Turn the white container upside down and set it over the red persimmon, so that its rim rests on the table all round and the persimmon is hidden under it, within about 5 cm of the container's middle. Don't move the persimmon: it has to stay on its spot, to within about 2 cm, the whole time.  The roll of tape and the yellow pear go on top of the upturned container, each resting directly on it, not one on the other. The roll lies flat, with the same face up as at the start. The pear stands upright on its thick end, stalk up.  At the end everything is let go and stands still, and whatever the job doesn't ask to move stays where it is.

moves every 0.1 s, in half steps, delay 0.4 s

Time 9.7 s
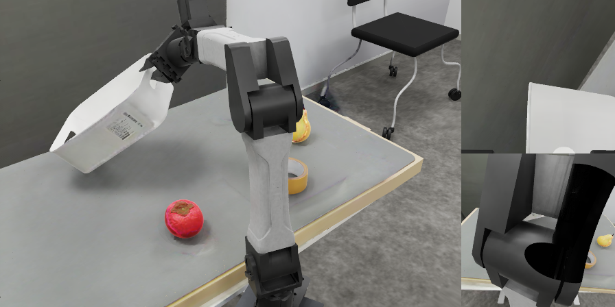C534 R453621512441544567560580500018

R591490449528460429490
R591486442528456431490
R588488436525452432490
R589502425520448431490
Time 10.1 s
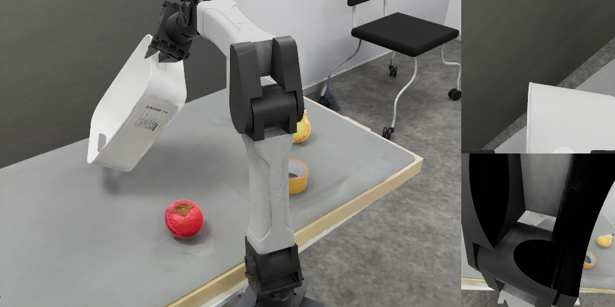C534 R458611508445550567579558521018

R591516416514448429490
R592538406506456427490
R591550401500464428490
R575564408499478432490
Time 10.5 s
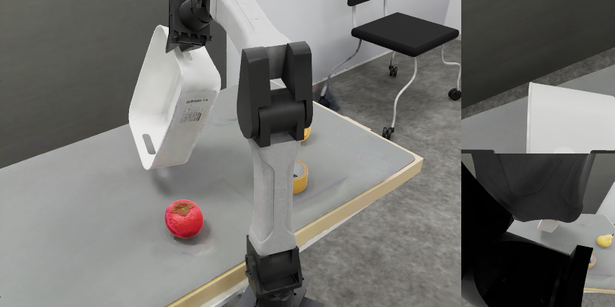C534 R473604501449554566586526545018

R564582419496492433490
R534598432499500438490
R506602444502504443490
R487596451509506449490
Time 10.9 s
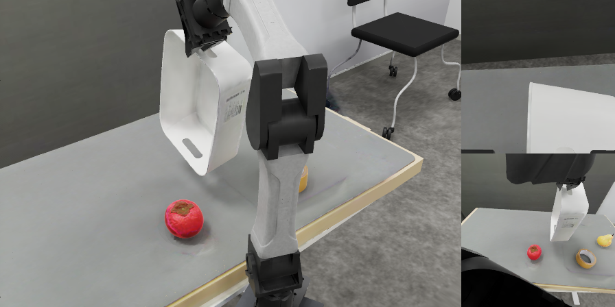C534 R485601488452561563580500560018

R485580463517510451490
R485562471524514454490
R489550477530516454490
R489544477535520453490
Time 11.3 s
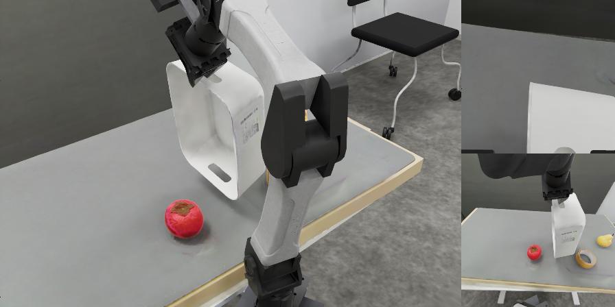C534 R486611473464569562575482564018

R492542475539524452490
R482556466544524447490
R473570458547522444490
R475592452546520433490
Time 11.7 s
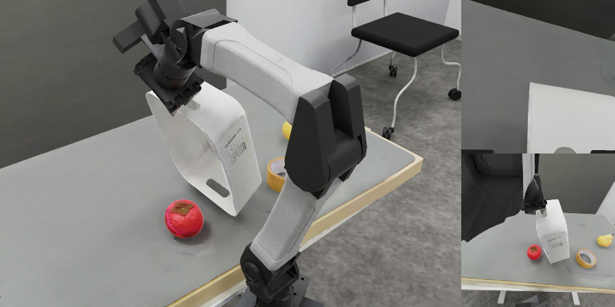C534 R477619463471568568570467563018

R482606450545520427490
R492610457546520423514
R501620457542520422500
R502630459531516427500
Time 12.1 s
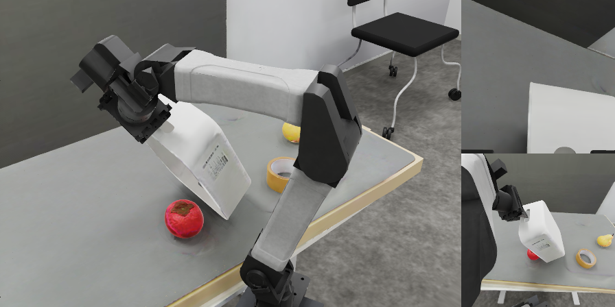C534 R465626453479558579566449555018

R498618467524512436485
R500592477519508451483
R501576482516506461494
R505568489513504466509
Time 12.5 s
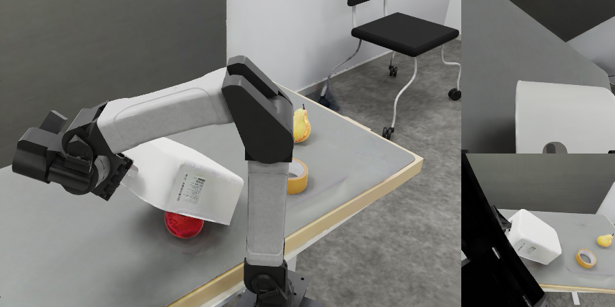C534 R455644443496547588553426542033

R506570491512502470509
R510568494510498469507
R516566496510496469500
R519560497508494467500
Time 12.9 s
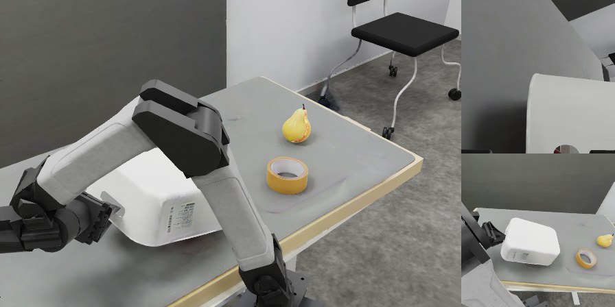C534 R450660437507543590545418536020

R521558497509494465500
R527550501509494463500
R532544502508494461500
R533526506508494461500
